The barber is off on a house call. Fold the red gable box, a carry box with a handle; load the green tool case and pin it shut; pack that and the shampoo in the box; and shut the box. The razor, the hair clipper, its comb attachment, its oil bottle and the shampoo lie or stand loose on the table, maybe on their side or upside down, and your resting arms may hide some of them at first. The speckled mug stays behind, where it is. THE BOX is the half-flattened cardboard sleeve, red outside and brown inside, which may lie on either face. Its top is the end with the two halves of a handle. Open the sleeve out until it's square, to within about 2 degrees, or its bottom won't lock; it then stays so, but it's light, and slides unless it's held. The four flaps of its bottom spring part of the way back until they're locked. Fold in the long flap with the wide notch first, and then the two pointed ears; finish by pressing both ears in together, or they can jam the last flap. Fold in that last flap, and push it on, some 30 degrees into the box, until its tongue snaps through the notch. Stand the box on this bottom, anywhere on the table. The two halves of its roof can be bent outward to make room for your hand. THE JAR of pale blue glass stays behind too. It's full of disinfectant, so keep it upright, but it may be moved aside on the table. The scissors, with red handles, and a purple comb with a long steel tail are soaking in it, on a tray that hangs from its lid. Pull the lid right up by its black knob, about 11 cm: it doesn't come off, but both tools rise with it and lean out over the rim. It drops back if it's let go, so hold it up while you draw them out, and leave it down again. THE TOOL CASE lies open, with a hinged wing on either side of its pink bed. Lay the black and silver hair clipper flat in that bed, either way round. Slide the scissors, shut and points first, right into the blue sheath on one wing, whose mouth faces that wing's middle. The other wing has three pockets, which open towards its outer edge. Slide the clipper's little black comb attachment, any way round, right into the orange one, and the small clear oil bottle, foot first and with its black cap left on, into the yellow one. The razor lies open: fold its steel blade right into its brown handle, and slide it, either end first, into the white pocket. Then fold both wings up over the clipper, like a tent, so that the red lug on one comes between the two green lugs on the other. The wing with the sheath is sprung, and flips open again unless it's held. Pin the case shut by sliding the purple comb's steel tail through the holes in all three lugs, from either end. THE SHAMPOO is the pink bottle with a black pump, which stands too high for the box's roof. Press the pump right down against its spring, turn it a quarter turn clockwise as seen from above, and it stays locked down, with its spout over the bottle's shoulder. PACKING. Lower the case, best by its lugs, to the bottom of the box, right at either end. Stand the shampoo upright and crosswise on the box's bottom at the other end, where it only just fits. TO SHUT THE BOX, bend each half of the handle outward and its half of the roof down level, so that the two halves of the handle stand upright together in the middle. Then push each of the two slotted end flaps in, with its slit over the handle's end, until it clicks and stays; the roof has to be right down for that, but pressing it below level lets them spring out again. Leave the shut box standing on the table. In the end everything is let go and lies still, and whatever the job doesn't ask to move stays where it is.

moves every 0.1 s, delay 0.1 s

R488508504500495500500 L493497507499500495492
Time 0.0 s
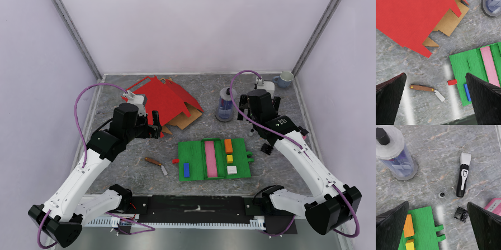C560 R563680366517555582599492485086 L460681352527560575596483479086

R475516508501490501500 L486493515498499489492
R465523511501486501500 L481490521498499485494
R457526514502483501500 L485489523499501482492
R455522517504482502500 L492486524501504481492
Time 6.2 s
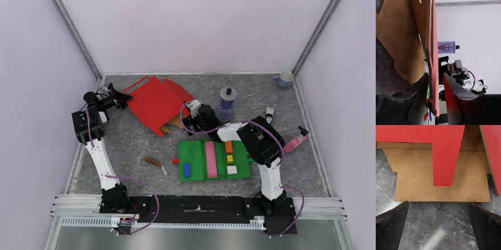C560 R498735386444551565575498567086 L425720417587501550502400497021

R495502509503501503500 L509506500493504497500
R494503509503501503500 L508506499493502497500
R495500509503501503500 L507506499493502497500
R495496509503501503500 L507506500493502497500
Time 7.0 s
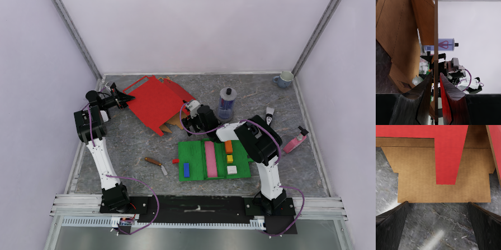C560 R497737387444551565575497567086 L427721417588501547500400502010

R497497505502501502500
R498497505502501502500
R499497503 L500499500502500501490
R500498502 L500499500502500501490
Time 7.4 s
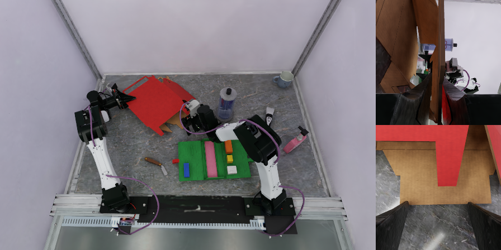C560 R496736388443548566575498566086 L427721417588501547499400505005

L499499500502500501495
R502500500 L499500500
R502501499
hold
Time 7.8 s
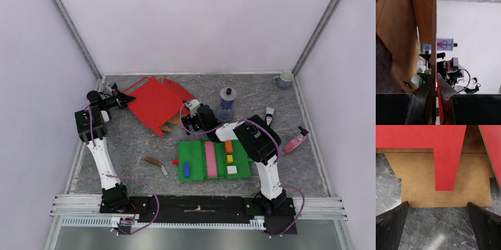C560 R496736389443548567575498566086 L427721417588501547499400504002

R502501499
R502501499
hold
hold
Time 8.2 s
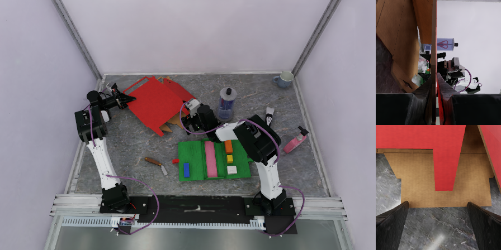C560 R496736389443548567575498566086 L427721417588501547500400503002

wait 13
R500502499
hold
hold
hold
R500511500
R500513500
R500516500
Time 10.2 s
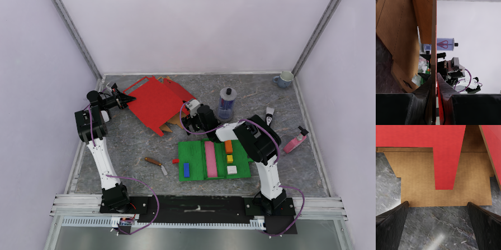C560 R496736389443548567575498566086 L427721417588501547500400503002

R500517500
R501517499
R502519498
R502521498
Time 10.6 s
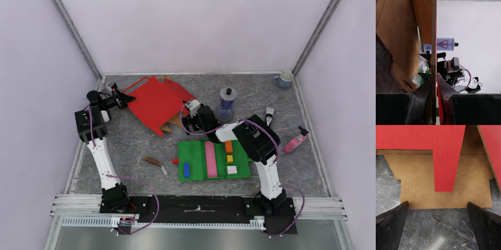C560 R496736389442546568575498566086 L427721417588501547500400502002

R502524497497500498500
R502526497497500498500
R503528496497500497500
R503530495496500497500
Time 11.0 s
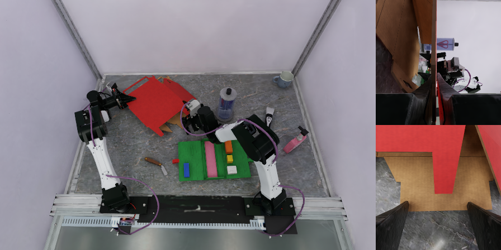C560 R495736390442543569575498566086 L427721417588501547500400502002

R504532494495500496500
R506534493494500496500
R506536492494500495500
R507538491493500495500
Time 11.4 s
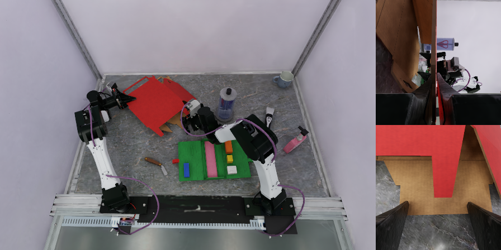C560 R494736391441541570575497566086 L427721417588501547500400502002

R507539490493500494500
R508539490492500494500
R508539489492500493500
R509539489491500493500
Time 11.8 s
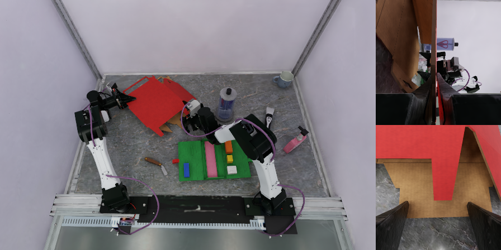C560 R494736392440539570576497565086 L427721417589501547500400503002

R509539488491500493500
R510539488491500493500
R509538487491500492500
R510538487490500492500
